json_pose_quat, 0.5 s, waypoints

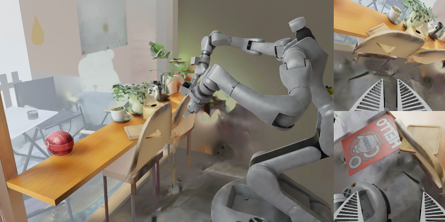R 530 -185 239, 6 54 -84, 83 -49 -26, 119. L 460 232 240, 49 -52 -70, -22 -85 48, 24. Base. Camera 67 1470 728, 35 -87 -34, -93 -37 0
{"right": {"position": [0.530, -0.185, 0.239], "rotation": [0.237, -0.848, -0.447, -0.159], "gripper": 0.119}, "left": {"position": [0.460, 0.232, 0.240], "rotation": [0.273, 0.921, -0.035, 0.276], "gripper": 0.024}, "base": [0.000, 0.000, 0.000]}

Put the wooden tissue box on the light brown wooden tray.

{"right": {"rotation": [0.237, -0.848, -0.447, -0.158]}, "base": [0.023, -0.008, 0.003]}
